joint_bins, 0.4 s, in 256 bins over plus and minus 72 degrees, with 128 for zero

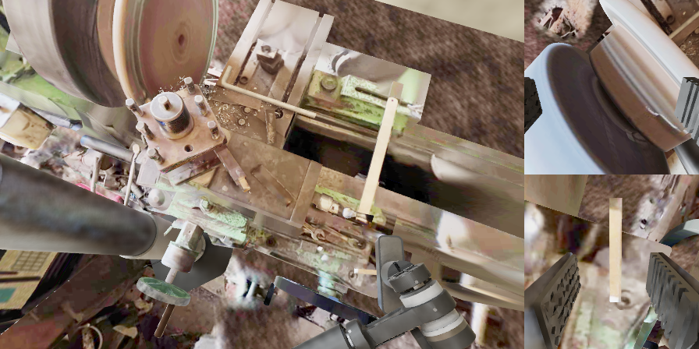R joints -62 72 83 -80 13 93 31, 633 -439 79, 24 -12 -96, -49 -87 -1, 40. L joints 124 -99 -63 -89 -24 -63 -152, 472 399 487, 2 1 -100, 2 -100 -1, 80. Camera 381 -296 771, 13 28 -95, 90 -43 0

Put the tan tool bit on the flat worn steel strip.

129 130 128 146 127 113 124 125 128 128 128 128 128 128 128 255
